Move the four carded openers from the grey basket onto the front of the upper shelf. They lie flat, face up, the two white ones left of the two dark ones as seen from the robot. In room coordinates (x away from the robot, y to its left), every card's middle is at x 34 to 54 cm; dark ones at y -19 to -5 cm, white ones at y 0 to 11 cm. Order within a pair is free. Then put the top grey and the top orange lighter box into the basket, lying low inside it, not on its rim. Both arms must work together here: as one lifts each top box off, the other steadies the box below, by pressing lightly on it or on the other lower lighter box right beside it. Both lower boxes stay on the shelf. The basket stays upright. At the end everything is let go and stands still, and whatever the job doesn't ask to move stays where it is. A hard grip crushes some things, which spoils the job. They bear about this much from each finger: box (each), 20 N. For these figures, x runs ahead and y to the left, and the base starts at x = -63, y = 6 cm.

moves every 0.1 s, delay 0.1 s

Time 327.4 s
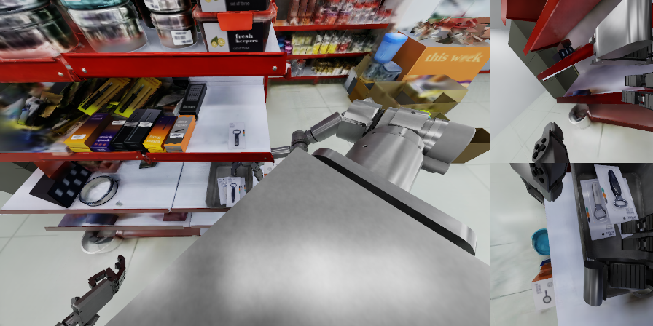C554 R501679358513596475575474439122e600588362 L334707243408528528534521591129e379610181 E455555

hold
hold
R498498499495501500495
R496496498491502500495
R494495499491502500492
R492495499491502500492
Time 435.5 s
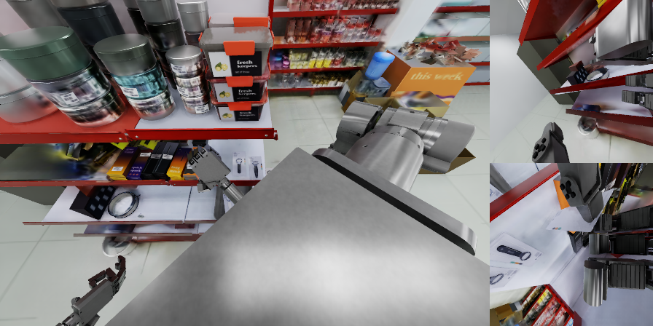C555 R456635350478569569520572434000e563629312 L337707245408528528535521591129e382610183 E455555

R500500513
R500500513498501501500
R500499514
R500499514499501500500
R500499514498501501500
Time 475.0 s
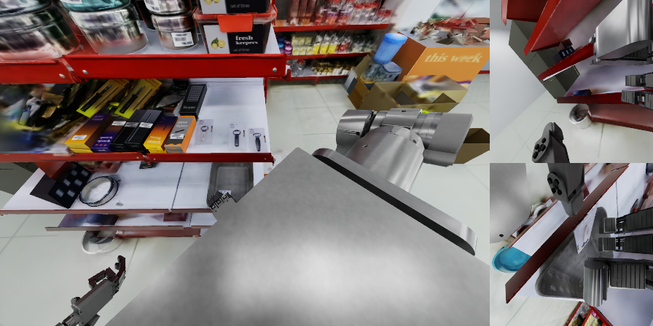C554 R478680313481591536516539410038e565630287 L342711247408528528534522591129e387613185 E455555

R500505502e492502510
R500504506
R500504506
R500503505
R500503505
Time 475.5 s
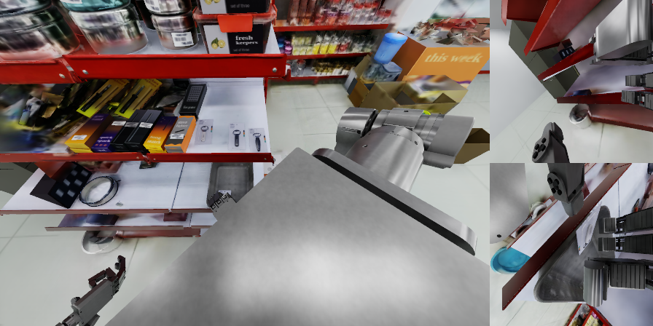C554 R477683314481591537516540410038e561630290 L342711247408528528534522591129e387613185 E455555

R500503504
R500502503
R500502503
R500502503
R501502503
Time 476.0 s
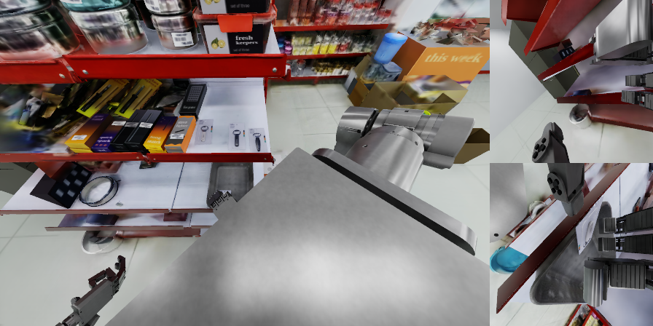C554 R477684316481591537516540410038e560630291 L342711247408528528534522591129e387613185 E455555

R501502502
R500501502
R500501502
R500502502
R500501503
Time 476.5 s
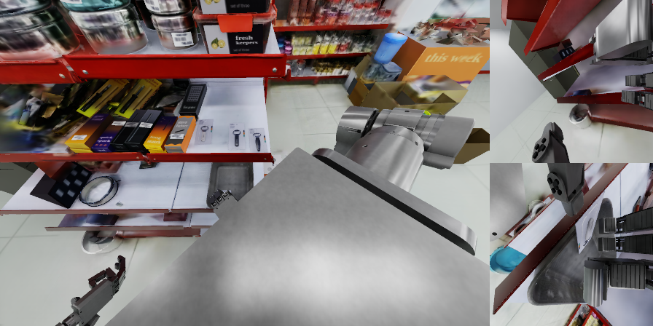C554 R478684317481591537516540410038e560630291 L342711247408528528534522591129e387613185 E455555

R500501502
R500502502
R500502502
R500501502
R500501502
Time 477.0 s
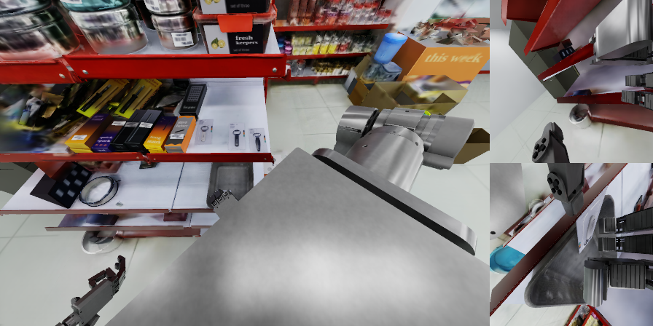C554 R478685319481591537516540410038e560630292 L342711247408528528534522591129e387613185 E455555

R500502502
R500502502
hold
hold
hold
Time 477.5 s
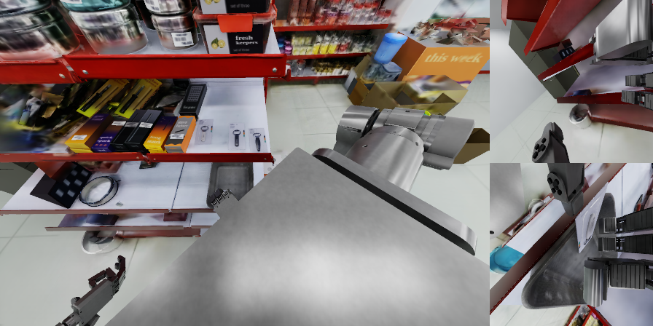C554 R478685319481591537516540410038e559630293 L342711247408528528534522591129e387613185 E455555

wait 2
R500500501500500500461
R500499502500500500461
R500498502
R500498503
R500497503
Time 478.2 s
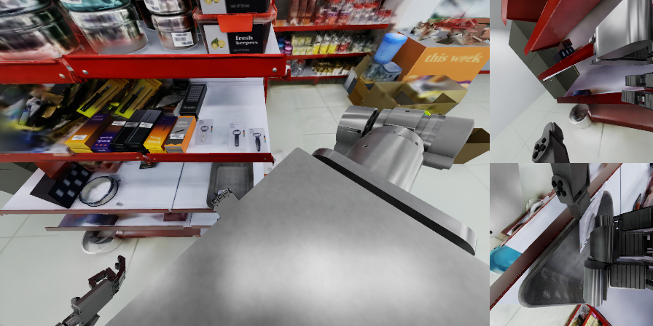C554 R477684321481591537516540410000e561630293 L342711247408528528534522591129e387613185 E455555

R501495503
R501493504
R500491504
R501496502
hold
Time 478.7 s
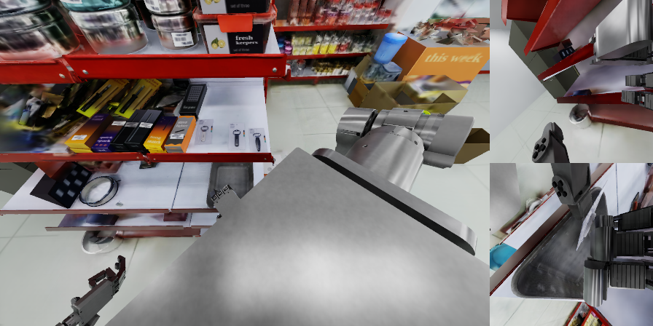C554 R478681323481591537516540410000e566631294 L342711247408528528534522591129e387612185 E455555

hold
hold
R500494501 L500497500
R500488501 L500493500
R500486500 L500491500
R500486501 L500490500
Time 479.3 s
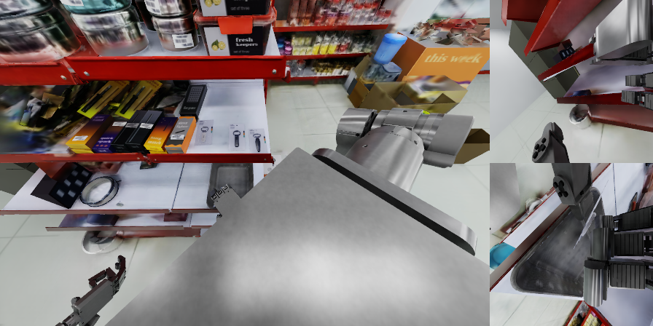C554 R478679323481591537516540410000e568631294 L342710247408528528535522591129e387612185 E455555

R500485501 L500490500
R500485500 L500490500
R500486500 L500490500
R500491501 L500494500
R500491499 L500494500
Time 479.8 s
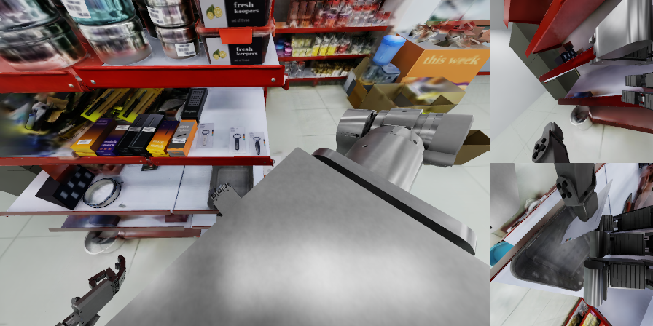C555 R473676320481591537515540410000e565631290 L337710244408528528535522591129e381612182 E455555

R500487498 L500491500
R500485498 L500488500
R501485497 L500488500
R500485497 L500489500
R500486498 L500489500
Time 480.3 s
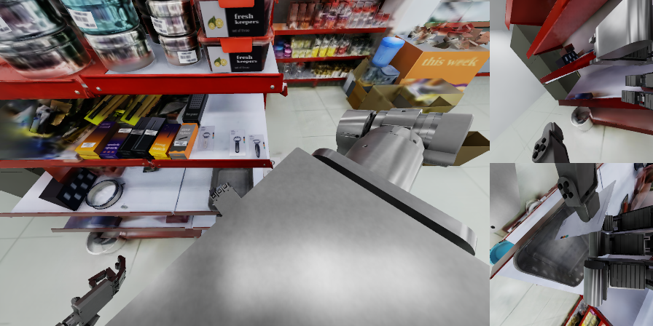C554 R475672323482591537515540409000e568629293 L338707250408528529535522591129e382609187 E455555

R500486498 L500489500
R500485497 L500488500
R500485497 L500488500
R500485498 L500489500
R500485498e504487493 L500489500
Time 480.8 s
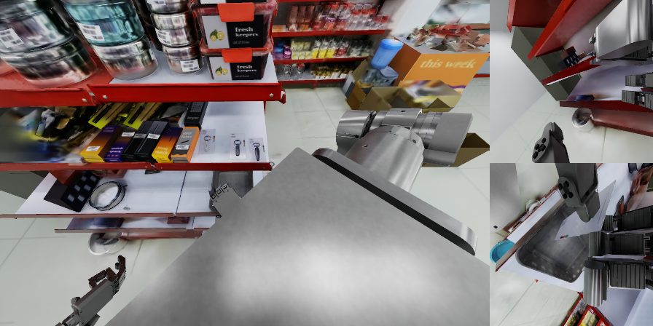C554 R468671315481591537516540410000e563629287 L333708240408528528534522592129e378610178 E455555

R500486497e504487493 L500489500
R501485498 L500490500
R501485499 L500491500
R501485499 L500491500
R502485499501499500500 L500490500
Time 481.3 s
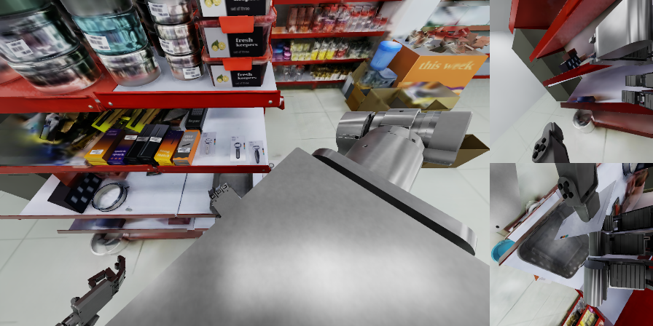C555 R471673316481591537516540410000e567634287 L335713242408528527534521592129e380615180 E455555

R502485500 L500490500
R502486500 L500491500
R501485499 L500491500
R501489499 L500493500
R501489500 L500493500
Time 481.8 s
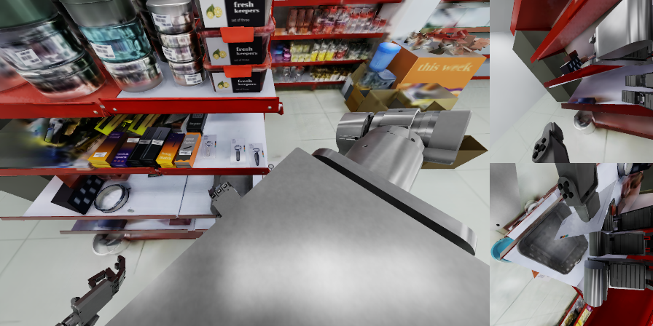C554 R472664319481591537517541410000e571627289 L336706246408528528535521591129e380608184 E455555

R501487500 L501491500
R501485499500499500500 L500490500
R502485499 L499490500
R502485500 L500491500
R501485500501500501500 L500491500
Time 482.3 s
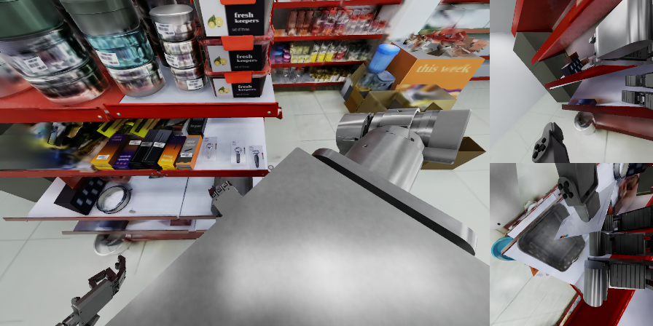C554 R471662318480591537518541410000e571628289 L334706245408528528534521591129e379609183 E455555

R502485499 L500491500
R501489499e506492494 L500493500
R501489500e505491494 L500493500
R502487499 L500491500
R501485499500499500500 L500490500
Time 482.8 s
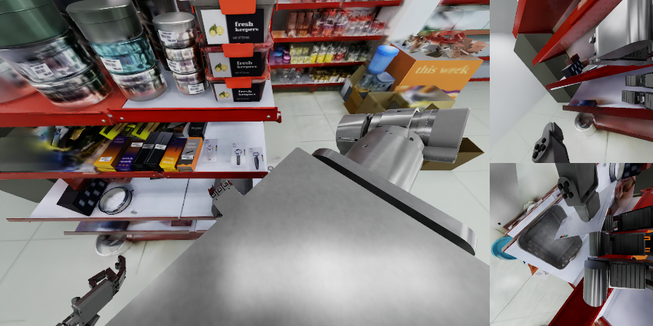C555 R473660313479590537519541411000e575628284 L337707239408528527533521592129e382609177 E455555

R501485500 L500491500
R502485500 L500491500
R502485499 L500491500
R501485499501499500500 L500491500
R501489500 L500493500
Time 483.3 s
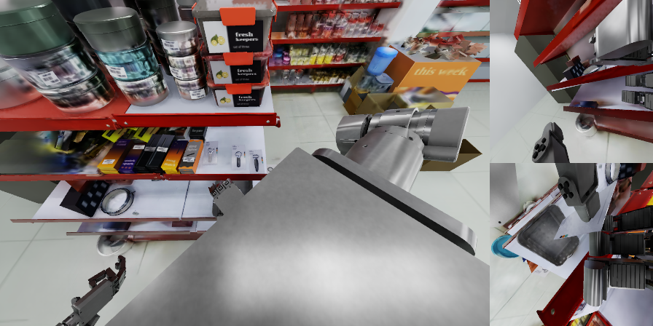C555 R478661317479590538518542411000e581632287 L340711245408528528534521592129e384613183 E455555

R501489500 L500492500
R501487499 L500491500
R501485499 L500491500
R502485499 L500491500
R502485499 L500491500
